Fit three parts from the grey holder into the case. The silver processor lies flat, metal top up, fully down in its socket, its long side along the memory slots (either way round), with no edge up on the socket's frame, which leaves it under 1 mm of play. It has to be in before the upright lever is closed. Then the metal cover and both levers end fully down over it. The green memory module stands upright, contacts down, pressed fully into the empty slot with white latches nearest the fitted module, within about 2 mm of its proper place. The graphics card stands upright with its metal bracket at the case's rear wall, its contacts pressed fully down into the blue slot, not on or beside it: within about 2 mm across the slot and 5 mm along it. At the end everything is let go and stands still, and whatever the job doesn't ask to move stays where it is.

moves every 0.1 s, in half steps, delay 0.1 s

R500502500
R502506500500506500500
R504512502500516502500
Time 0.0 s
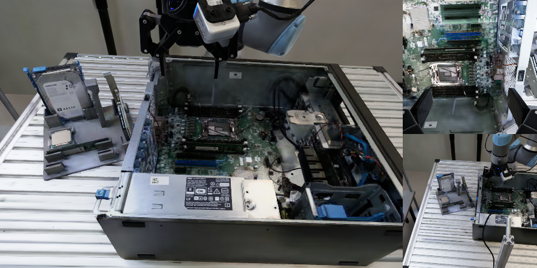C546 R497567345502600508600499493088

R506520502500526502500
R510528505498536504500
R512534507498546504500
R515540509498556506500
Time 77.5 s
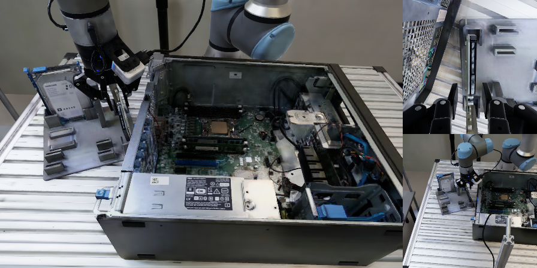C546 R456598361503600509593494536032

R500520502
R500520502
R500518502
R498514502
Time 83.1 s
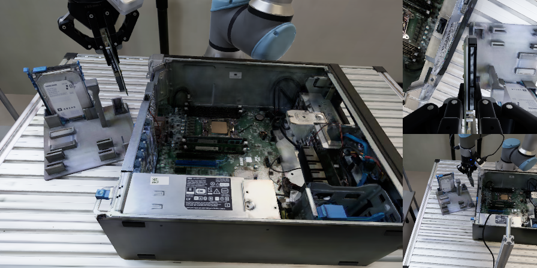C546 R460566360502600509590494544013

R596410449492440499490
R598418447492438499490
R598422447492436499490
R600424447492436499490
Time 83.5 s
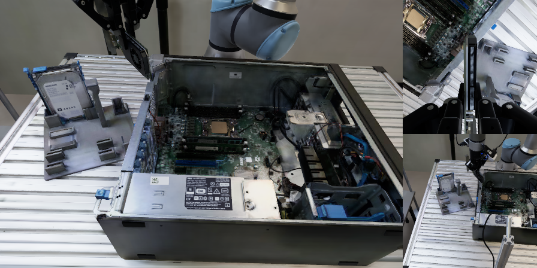C546 R471555354501600506577495564013

R600424447492436499490
R600424447492436499490
R600424445492436499490
R600424445492436501490
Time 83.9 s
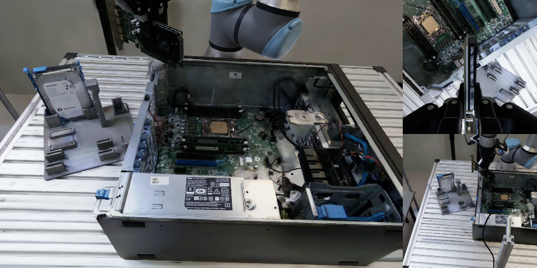C546 R483546347500600503557497582013

R600424445492436501490
R602424447492436501490
R602424447492436499490
R602426447494436500490
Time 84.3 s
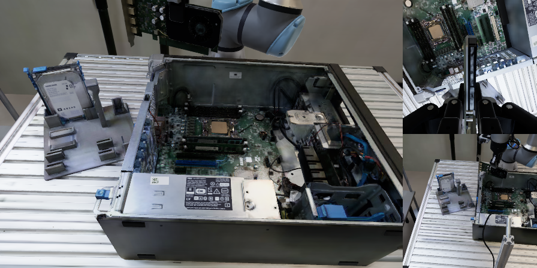C546 R494538341499600500533500594013

R600426447494436500490
R577444459496452500490
R554460472496466500490
R531478484498480500490
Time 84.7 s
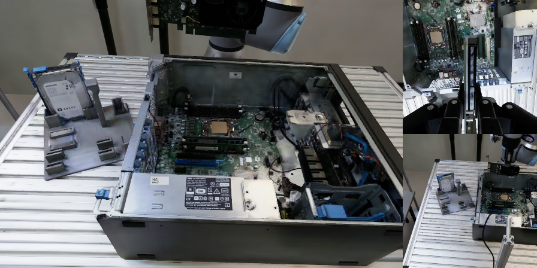C546 R505529335499600497509503600013

R517488493498490500490
R508494497
R504496498
hold
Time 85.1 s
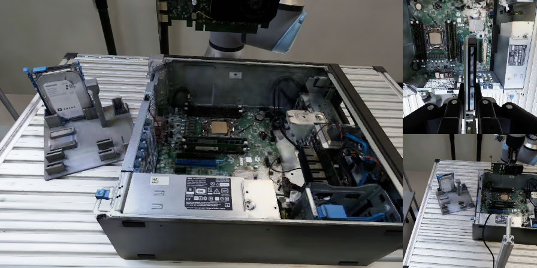C546 R508527333500600497503503600013

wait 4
R498512498
R493544487
R486592475
R481648463
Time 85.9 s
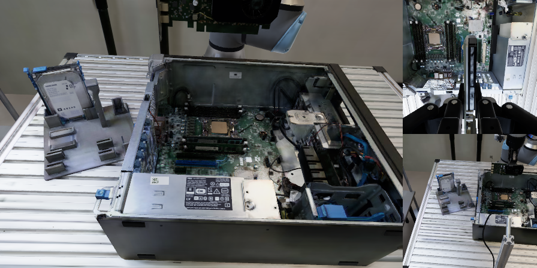C546 R508529332500600496502504600013

R479700460
R482742467
R488698477
R495714492
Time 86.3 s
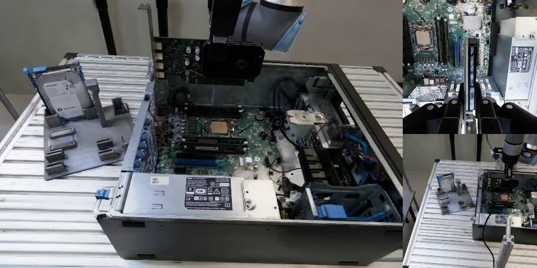C546 R506549328500600496502504600013

R503720508
R510730525
R517724537
R521694546
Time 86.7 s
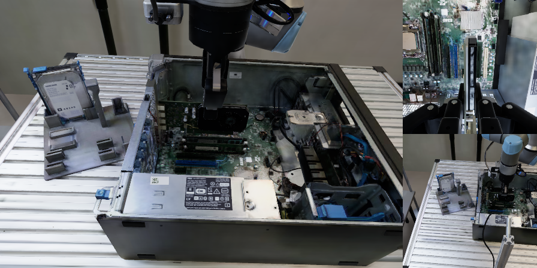C546 R506575327500600496502504600013

R519648541
R516598531
R509558521
R505532512
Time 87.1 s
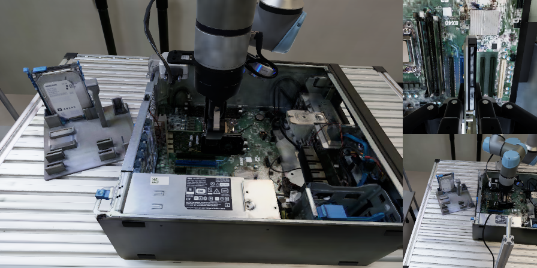C546 R508594332500600496502504600013

R504516506
R502510504
R500506502
R500504502
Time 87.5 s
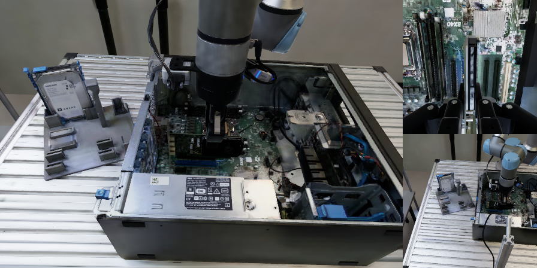C546 R508597333500600496502504600013

hold
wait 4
R494502500
R488506499
R486508499
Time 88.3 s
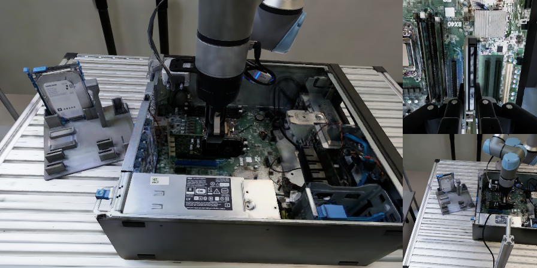C546 R508597333500600496502504600013

R482510499
R482510501
R482510501
R484510501
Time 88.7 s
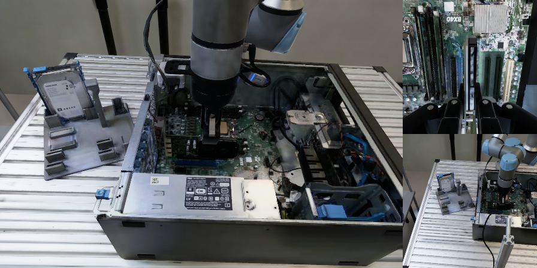C546 R506598333500600496502504600013

R486508501
R486508501
R488506499
R488506499
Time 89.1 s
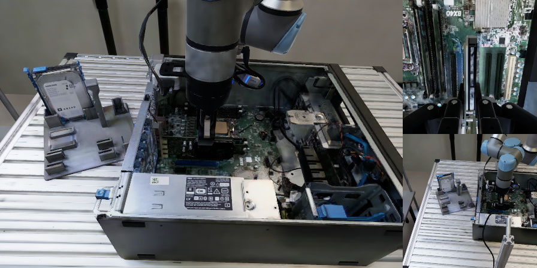C546 R504599333500600496502504600013

R490506499
R492504499
R492504499
R492502499
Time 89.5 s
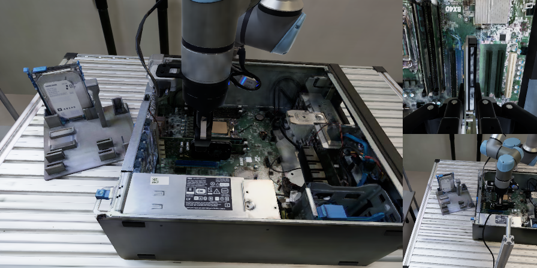C546 R503600333500600496502504600013

R492502499
R492502499
R492502499
R492502499
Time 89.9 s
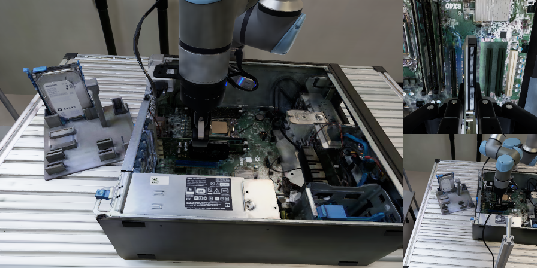C546 R502600333500600496502504600013

R492502499
R494502500
R494502500
R494502500
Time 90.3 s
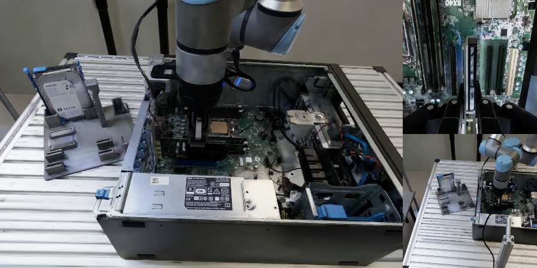C546 R501601333500600496502504600013

R496502500
R496502500
R496502500
R496502500
